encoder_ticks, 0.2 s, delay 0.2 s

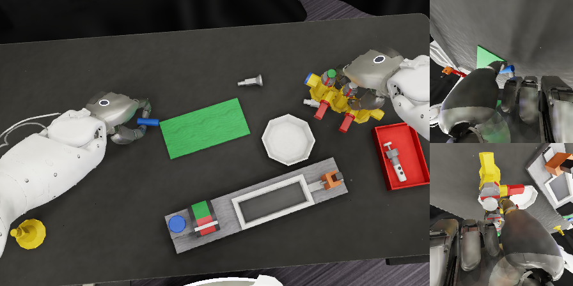R joints 121 -34 -77 76 -65 -15 10, 535 -311 127, -1 0 -100, -99 -15 1, 30, tips -50 -79 199, -47 -117 198, -28 -76 99, -8 -78 92, 10 -84 81. L joints 91 -26 -52 66 -58 -18 4, 537 141 41, -3 -31 -95, 99 -12 1, 11, tips -39 90 195, -39 111 196, -19 77 101, 2 79 94, 19 86 84. Camera 241 7 956, 25 -2 -97, -10 -100 0
3419,1656,1170,2917,1305,1879,2167,30,-50,-79,199,-47,-117,198,-28,-76,99,-8,-78,92,10,-84,81,3085,1757,1457,2795,1390,1845,2094,11,-39,90,195,-39,111,196,-19,77,101,2,79,94,19,86,84

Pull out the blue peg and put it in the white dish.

3422,1651,1167,2918,1306,1877,2172,0,-50,-79,199,-47,-117,198,-28,-76,99,-8,-78,92,10,-84,81,3113,1744,1454,2827,1388,1854,2083,0,-39,90,195,-39,111,196,-19,77,101,2,79,94,19,86,84
